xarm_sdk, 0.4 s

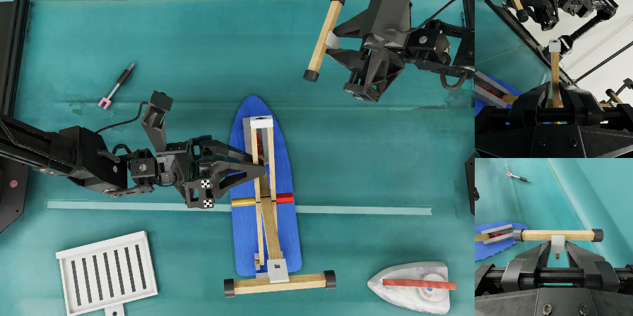R 201 -131 153, 41 71 -57, 91 -33 24, 19. L 13 -11 128, 9 -100 0, -65 -5 76, 10. Camera -164 5 799, 27 1 -96, 0 -100 -1
right.set_servo_cartesian([200.6, -131.2, 152.8, 157.4, -51.9, 88.0])
right.set_gripper_position(288)
left.set_servo_cartesian([12.6, -10.9, 128.3, 89.8, -40.9, 5.1])
left.set_gripper_position(150)

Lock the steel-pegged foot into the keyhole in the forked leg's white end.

right.set_servo_cartesian([164.2, -72.7, 192.9, 224.2, -67.0, 30.1])
right.set_gripper_position(0)
left.set_servo_cartesian([12.6, -10.8, 128.4, 89.8, -40.9, 5.1])
left.set_gripper_position(0)
